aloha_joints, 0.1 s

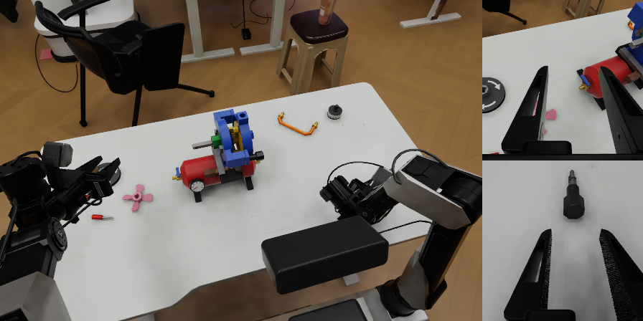R joints 24 107 -24 -6 -64 73, 267 -379 37, 48 -78 -40, -85 -53 1, 40. L joints 10 91 -62 -3 -40 6, 395 281 248, 79 -53 -30, -49 -85 19, 42. Camera -51 109 805, 55 -16 -82, -27 -96 0
[0.176, 1.595, -1.082, -0.052, -0.697, 0.110, 0.45, 0.423, 1.865, -0.427, -0.106, -1.111, 1.269, 0.43]

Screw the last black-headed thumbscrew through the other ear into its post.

[0.187, 1.581, -1.071, -0.046, -0.684, 0.104, 0.45, 0.392, 1.872, -0.398, -0.196, -1.105, 1.207, 0.43]
